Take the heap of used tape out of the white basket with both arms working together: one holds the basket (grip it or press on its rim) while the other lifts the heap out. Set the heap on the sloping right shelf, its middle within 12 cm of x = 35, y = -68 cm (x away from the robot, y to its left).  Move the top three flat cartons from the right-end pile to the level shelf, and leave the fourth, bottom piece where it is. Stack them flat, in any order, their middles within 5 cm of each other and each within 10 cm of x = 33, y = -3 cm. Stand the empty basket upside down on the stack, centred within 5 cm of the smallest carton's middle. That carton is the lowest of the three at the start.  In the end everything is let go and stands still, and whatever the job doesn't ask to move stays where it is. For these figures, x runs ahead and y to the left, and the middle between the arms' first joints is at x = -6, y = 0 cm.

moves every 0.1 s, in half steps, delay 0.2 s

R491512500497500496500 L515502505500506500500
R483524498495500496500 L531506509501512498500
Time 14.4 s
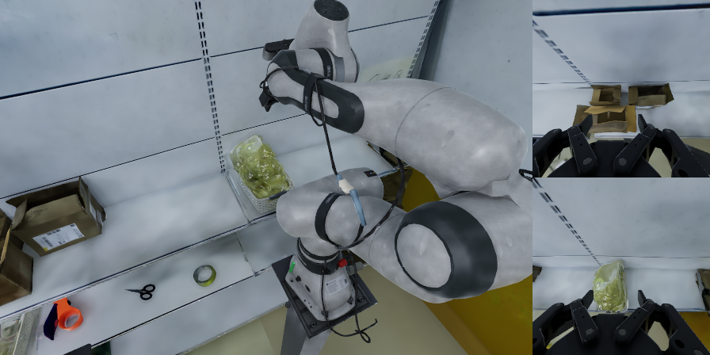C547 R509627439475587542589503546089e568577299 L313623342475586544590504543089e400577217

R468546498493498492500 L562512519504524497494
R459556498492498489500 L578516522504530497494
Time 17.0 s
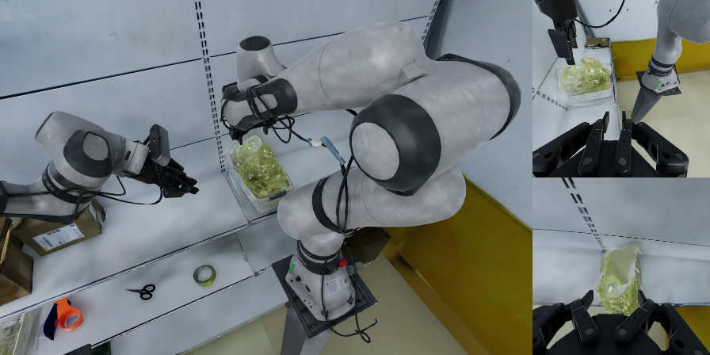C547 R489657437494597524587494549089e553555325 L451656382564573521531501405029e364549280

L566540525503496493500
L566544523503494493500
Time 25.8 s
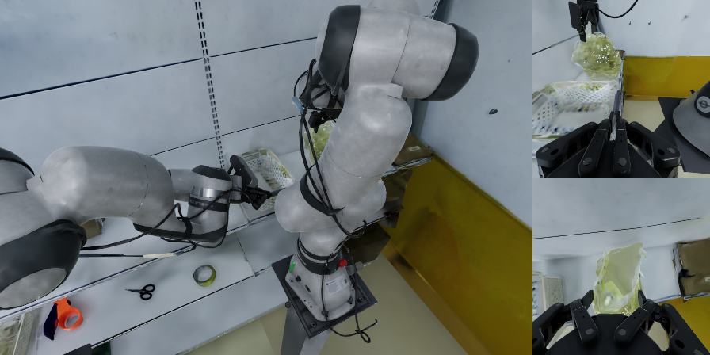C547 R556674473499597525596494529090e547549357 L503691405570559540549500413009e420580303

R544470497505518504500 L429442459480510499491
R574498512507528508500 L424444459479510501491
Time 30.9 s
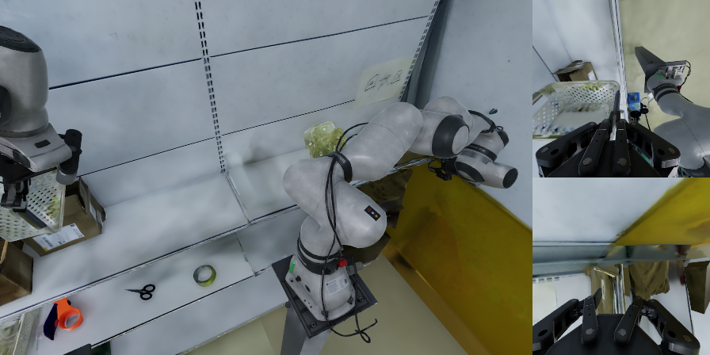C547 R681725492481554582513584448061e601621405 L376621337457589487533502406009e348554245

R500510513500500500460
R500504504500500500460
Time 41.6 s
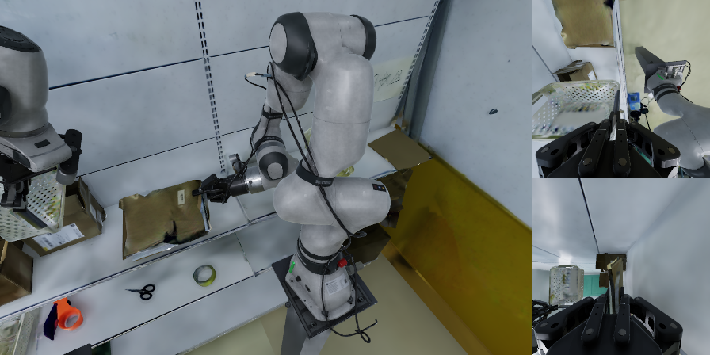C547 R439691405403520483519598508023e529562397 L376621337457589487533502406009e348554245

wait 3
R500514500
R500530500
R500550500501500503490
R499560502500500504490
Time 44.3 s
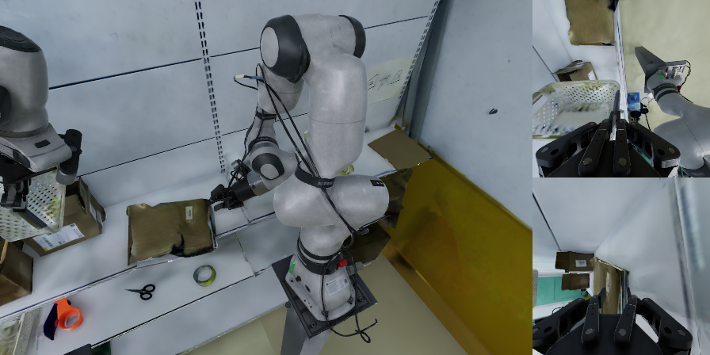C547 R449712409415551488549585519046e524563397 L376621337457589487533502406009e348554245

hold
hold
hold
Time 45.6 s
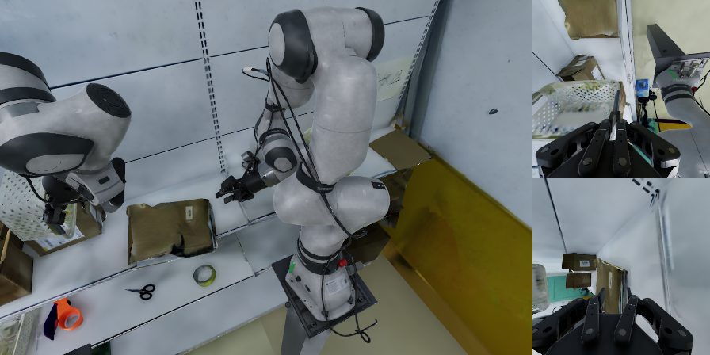C547 R459704413415552488549585519051e529556387 L385634340432573493525513404009e361549259

R521470503497500501505 L544554519503506539491
R516476503 L545554517504506538491
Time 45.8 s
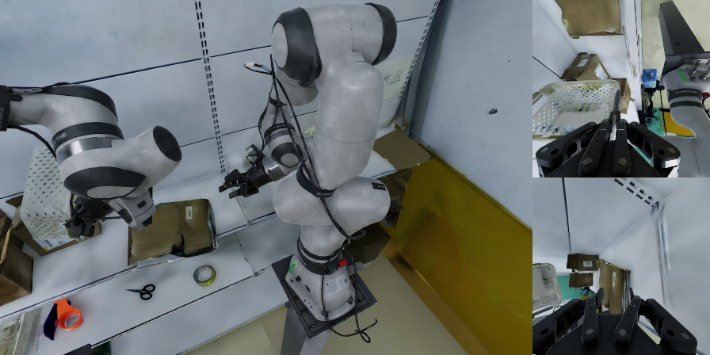C547 R463698414416552488550585520057e530553379 L391642342421561496520519404009e372549271

R507488499 L543554516502506537491
R503496499 L541552516500506536491
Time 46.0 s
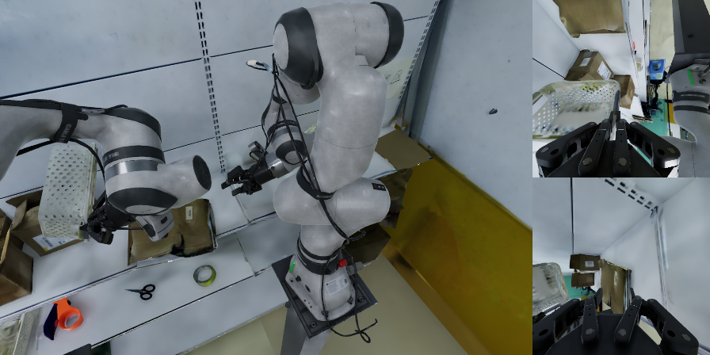C547 R465696415416552488549585519059e531552376 L396648344413549499514523404009e381551281

L540554515501508538491
L538556514501510538491
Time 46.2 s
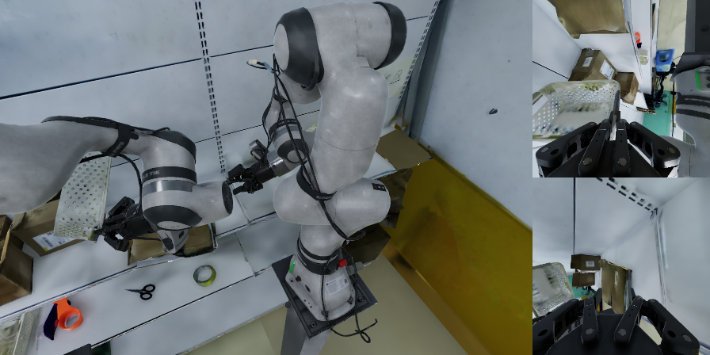C547 R466695415416552487549585519060e531552375 L400654345407537501508525403009e392557291

L536558513499512539491
L533556514499512539491
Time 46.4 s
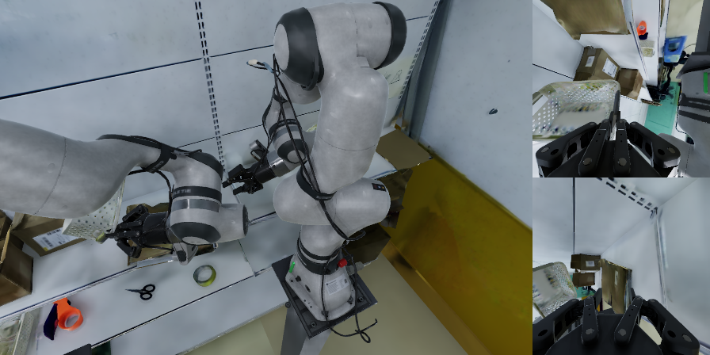C547 R466695415416552487549585519060e531552375 L403658347404526504503526403009e399562298

L531558515498514541491
L530562512495514542491e576620535
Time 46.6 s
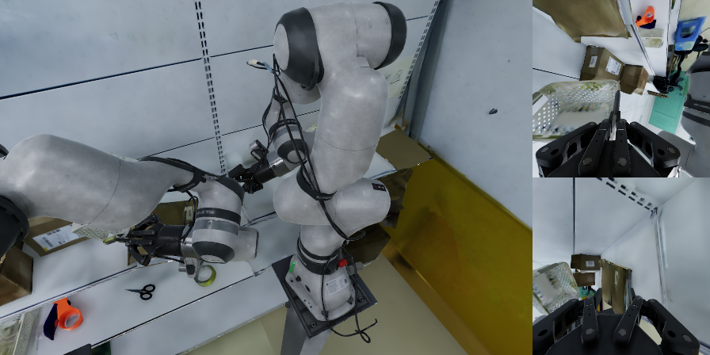C547 R466695415416552487549585519060e531552375 L407665348401512509494525403009e409571304

L528566511494516544491e571628523
L525568512493518546491
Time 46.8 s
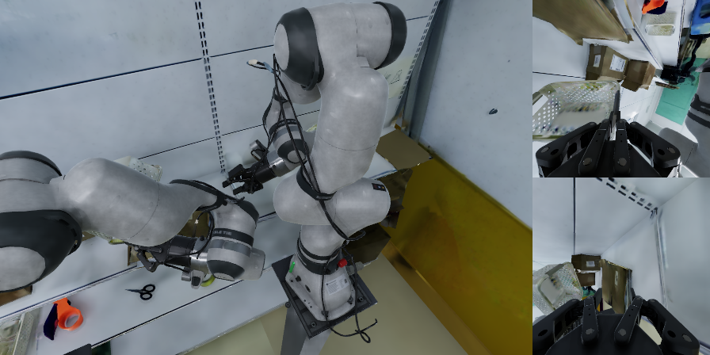C547 R466695415415552487549585519060e531552375 L410673349402493516483522404009e420586309

L523566511492520545491
L525562508493518543491
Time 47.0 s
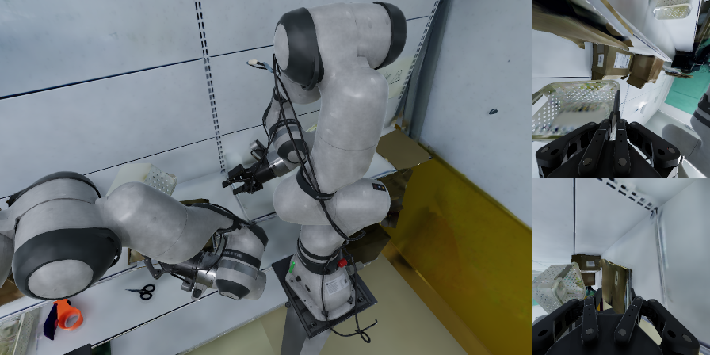C547 R466695415415552487549585519060e531552375 L413680350405477523473516405009e428600311

L521554508496514536491
L515552510497510530491
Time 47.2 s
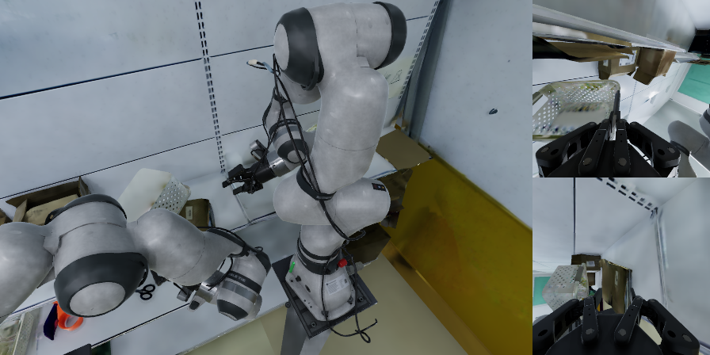C547 R466695415415552487549585519060e531552375 L415688351413462532463508407009e433613310

L506550505501506521491
L505550503504506515491
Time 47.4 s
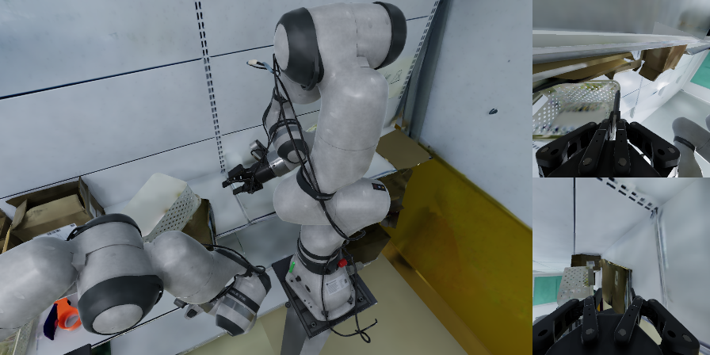C547 R466695415415552487549585519060e531552375 L417694352421452537457501410009e436625308

L502538501504502511491
L502528501503500508491
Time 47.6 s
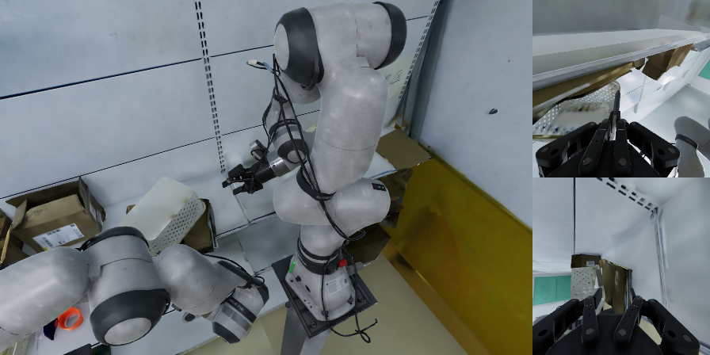C547 R466695415415552487549585519060e531552375 L418699352425446539454499411009e437633306

L502510501
hold
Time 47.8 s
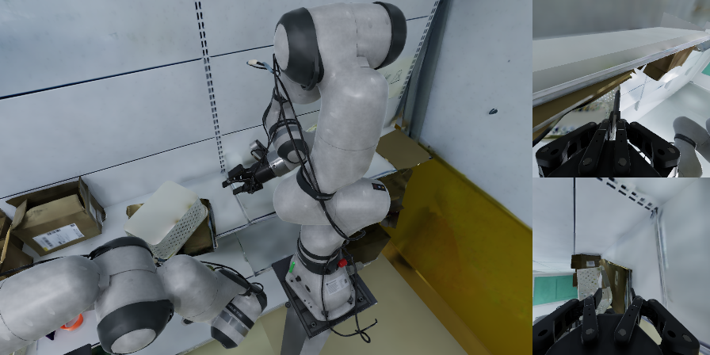C547 R466695415415552487549585519060e531552375 L418703352428442539453499412009e438639305

hold
hold
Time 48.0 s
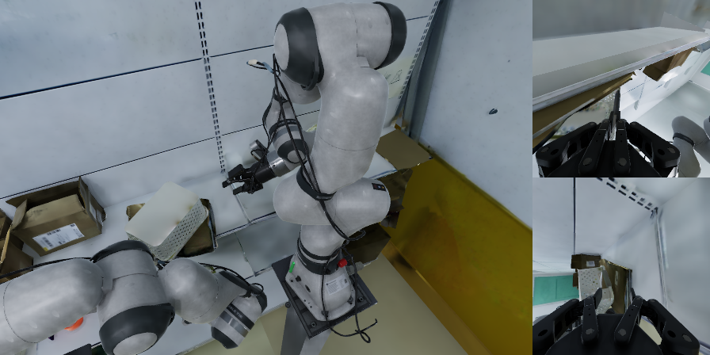C547 R466695415415552487549585519060e531552375 L418704352428442538453499412009e438641305

hold
hold
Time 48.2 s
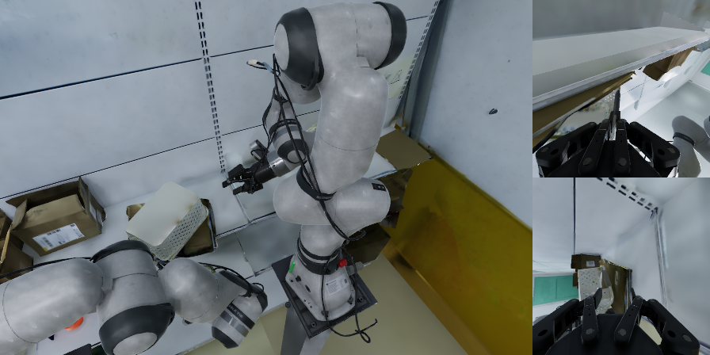C547 R466695415415552487549585519060e531552375 L418704352428442538454499411009e438641305

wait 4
L500512500
L500522500
L500532500
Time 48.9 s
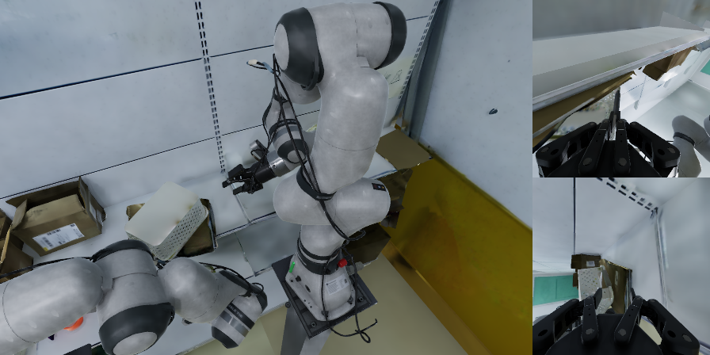C547 R466695415415552487549585519060e531552375 L418704352428442538454499411009e437642305

L502532501
L504526502
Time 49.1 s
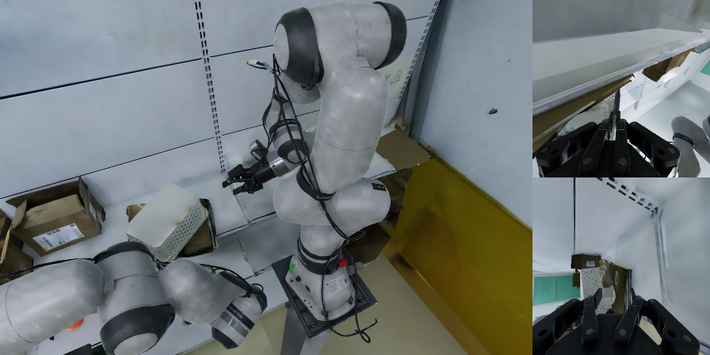C547 R466695415415552487549585519060e531552375 L418707352428442538454499411009e437644305

L505522503
L505512503500502500514
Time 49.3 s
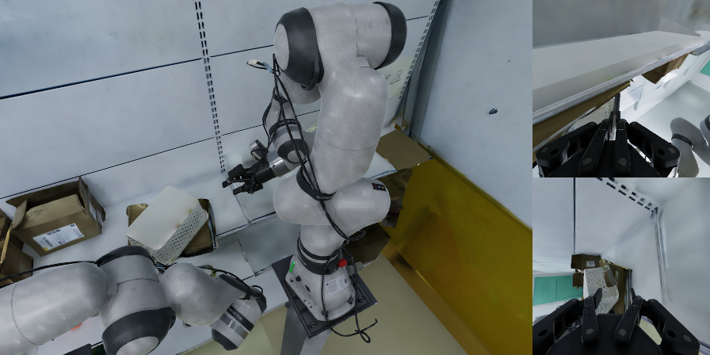C547 R466695415415552487549585519060e531552375 L418710352428442538454499411009e437647304

L504504502500502500513
L504498502500500500513
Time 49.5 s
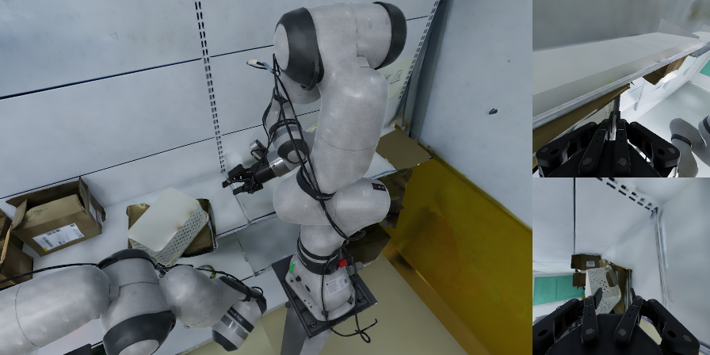C547 R466695415415552487549585519060e531552375 L418711352428442538454499411009e437649304

hold
hold
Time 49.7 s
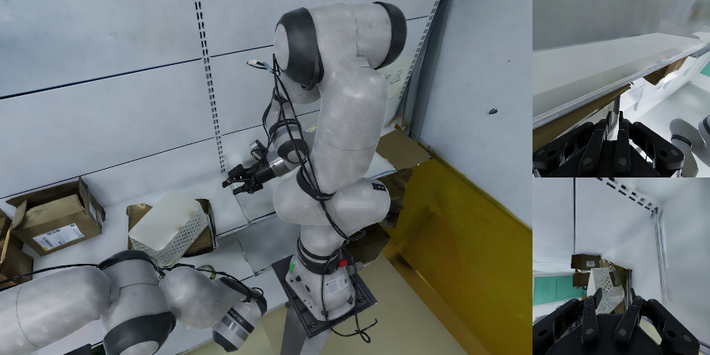C547 R466695415415552487549585519060e531552375 L418712352428442538454499411020e437649303

hold
L509510495
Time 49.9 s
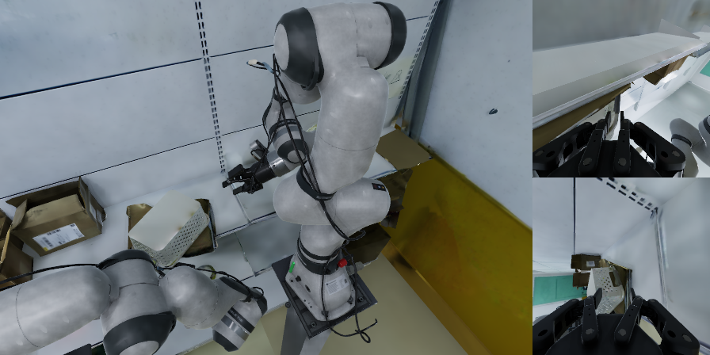C547 R466695415415552487549585519060e531552375 L418712352428442538454499411022e437649303

L518518491
L530524484
L537524478498502499500
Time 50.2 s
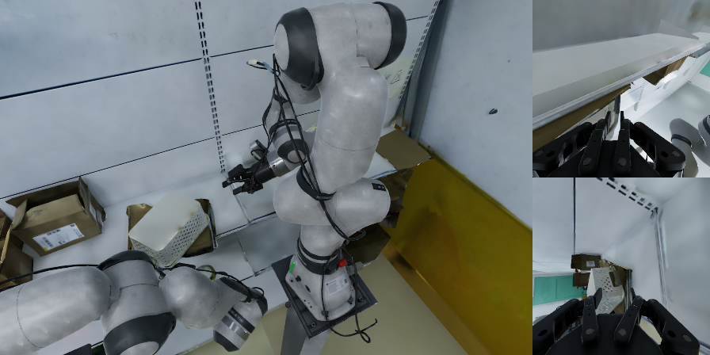C547 R466695415415552487549585519060e531552375 L418712352428442538454499411022e436650303

L541524471495506493509
L540522464493510488509
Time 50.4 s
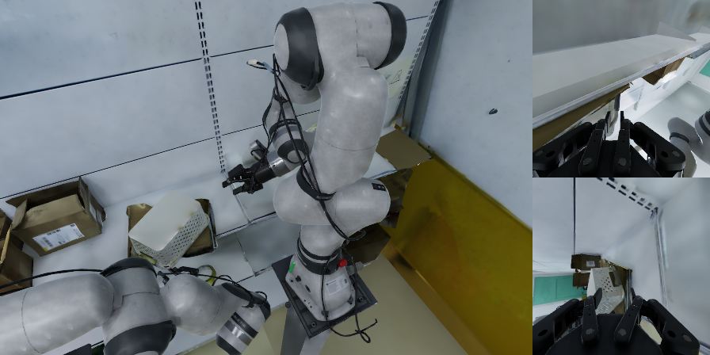C547 R466695415415552487549585519060e531552375 L422715350428443539454499411022e437654300

L535516464492510485512
L528512469491508487506
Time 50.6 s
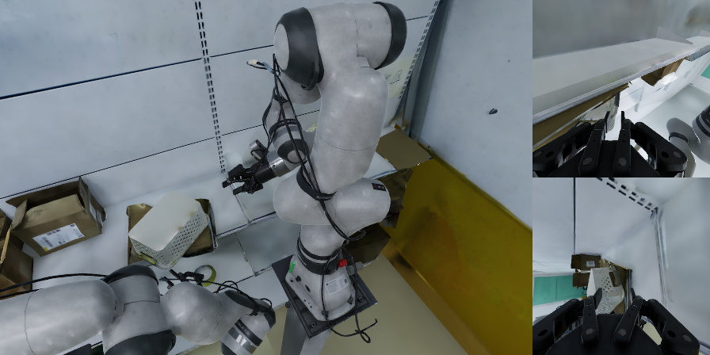C547 R466695415415552487549585519060e531552375 L426718347427446542451498413028e437655297

L516510481494504490507e512480479
L509508486497504492500e510486478
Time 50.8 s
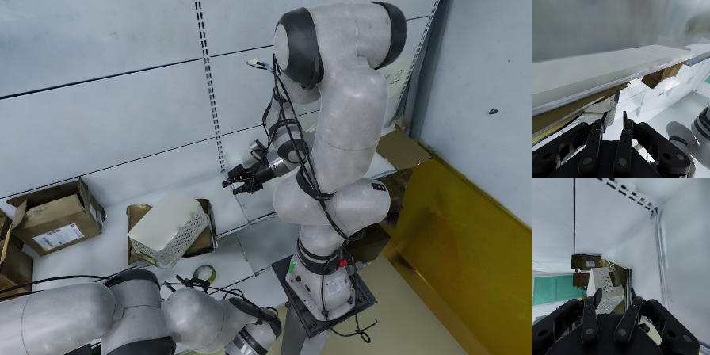C547 R466695415415552487549585519060e531552375 L430720343426451546448498415035e439654295

L503504493
L502500496
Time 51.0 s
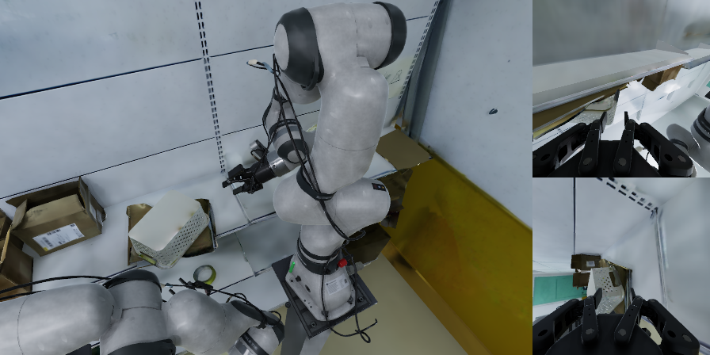C547 R466695415415552487549585519060e531552375 L431720341425454548447498415038e440652294

L496498503
hold
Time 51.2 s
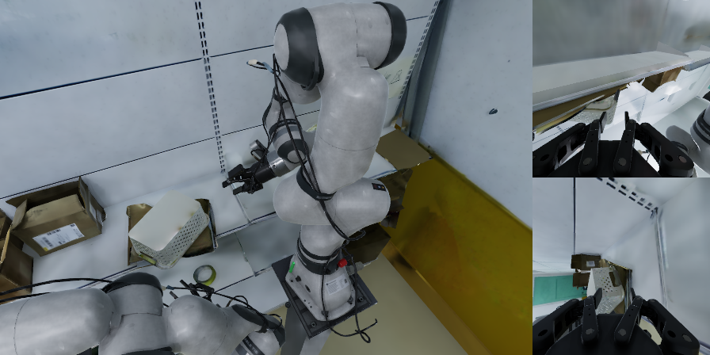C547 R466695415415552487549585519060e531552375 L432721340425456549446498416040e441651291

hold
hold
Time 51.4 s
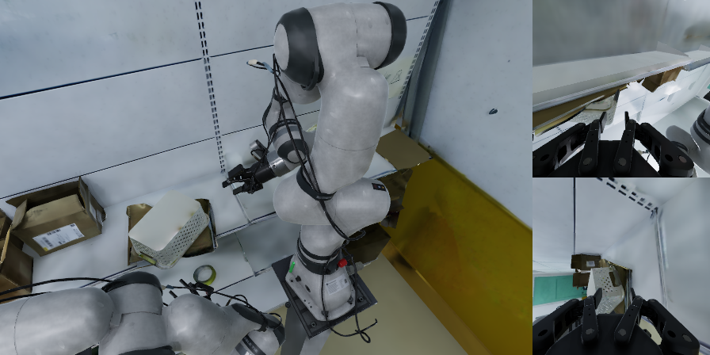C547 R466695415415552487549585519060e531552375 L432721340425455549446499416040e441651292

hold
hold
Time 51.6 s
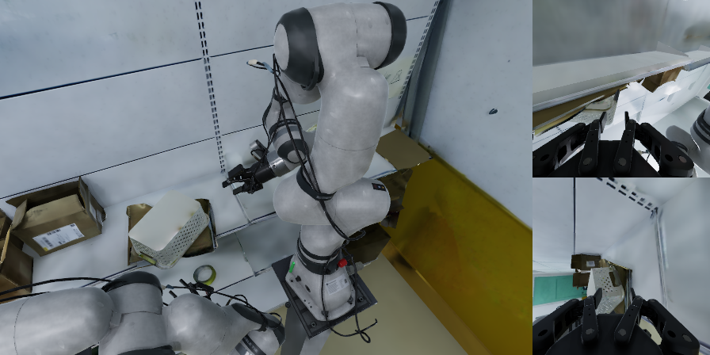C547 R466695415415552487549585519060e531552375 L432721340425456549446499416040e441651292

hold
hold
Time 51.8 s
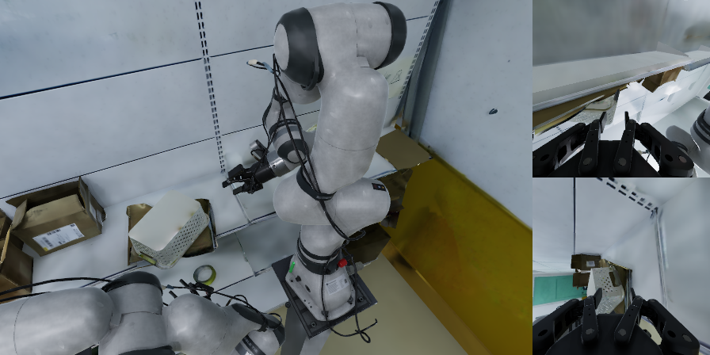C547 R466695415415552487549585519060e531552375 L432721340425456549446499416040e441651292

hold
hold
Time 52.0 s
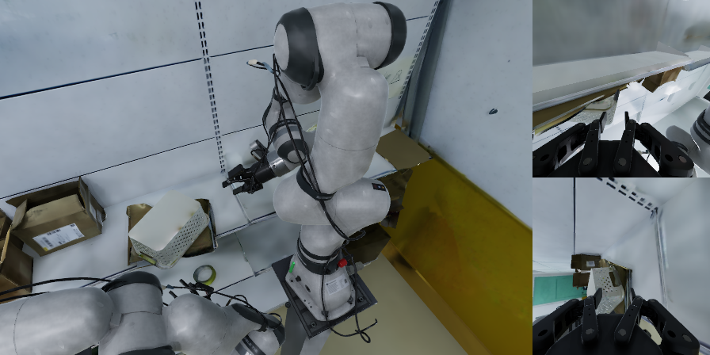C547 R466695415415552487549585519060e531552375 L432721340425456549446499416040e441651292

hold
hold
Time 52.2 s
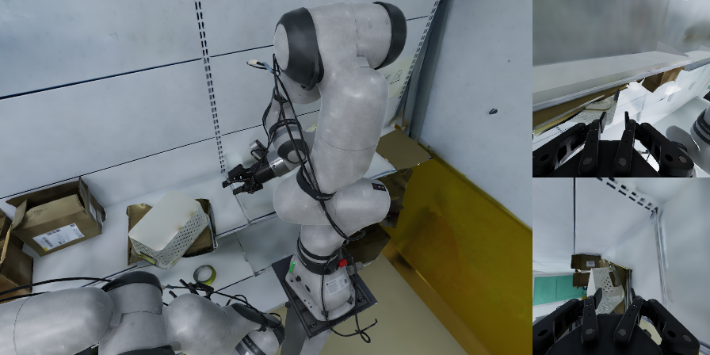C547 R466695415415552487549585519060e531552375 L432721340425456549446499416040e441651292

hold
hold
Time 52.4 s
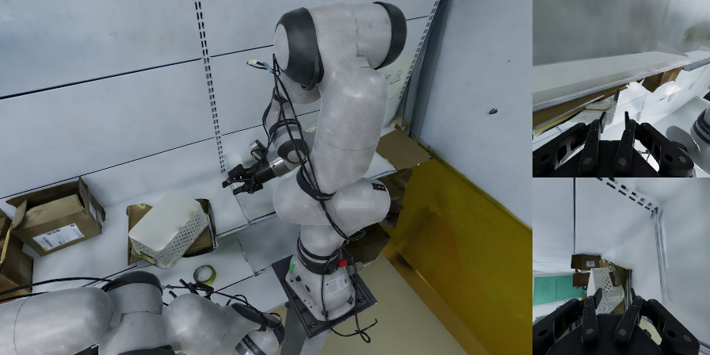C547 R466695415415552487549585519060e531552375 L432721340425456549446499416040e441651292

hold
hold
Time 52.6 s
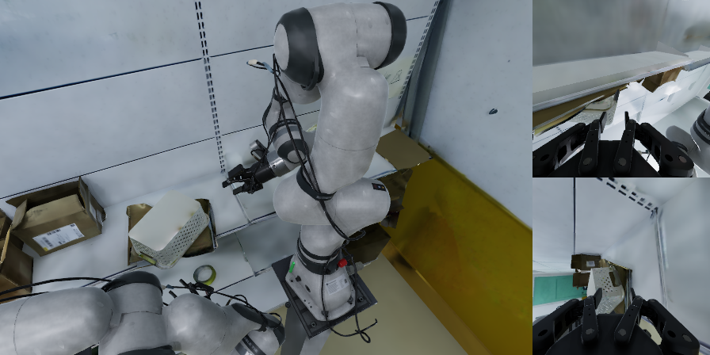C547 R466695415415552487549585519060e531552375 L432721340425456549446499416040e441651292

hold
hold
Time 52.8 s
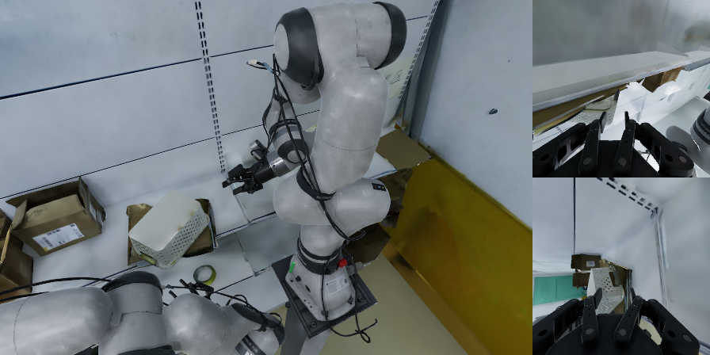C547 R466695415415552487549585519060e531552375 L432721340425456549446499416040e441651292

done
